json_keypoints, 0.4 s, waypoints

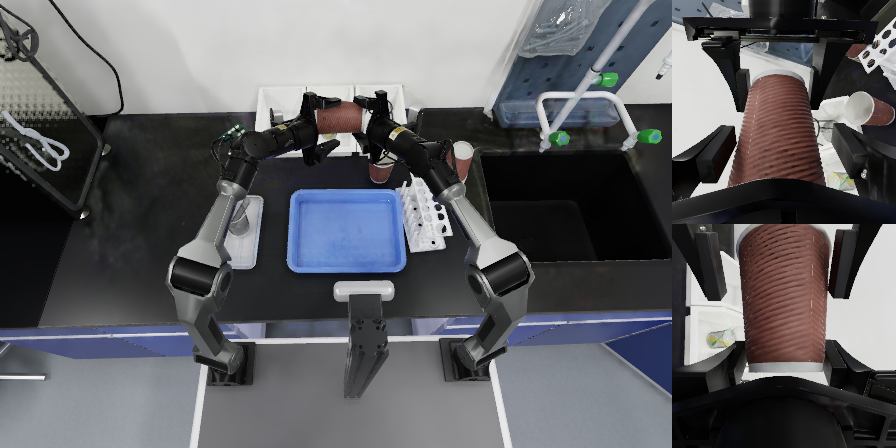R 480 -31 378, 77 54 -32, 41 -5 91, 66. L 457 28 386, 58 -75 -31, -43 4 -90, 85. Camera -144 33 1047, 46 -1 -89, -2 -100 0
{"right": {"points": [387.4, -95.9, 416.4, 462.6, -28.4, 338.7, 498.2, -32.8, 416.7]}, "left": {"points": [387.3, 117.8, 423.6, 434.9, 30.1, 338.7, 479.8, 25.6, 433.2]}}

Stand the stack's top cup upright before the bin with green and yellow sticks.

{"right": {"points": [387.5, -95.8, 416.1, 463.0, -28.3, 339.2, 497.9, -32.7, 415.7]}, "left": {"points": [392.8, 111.1, 425.2, 443.4, 24.4, 340.7, 487.4, 20.9, 437.1]}}
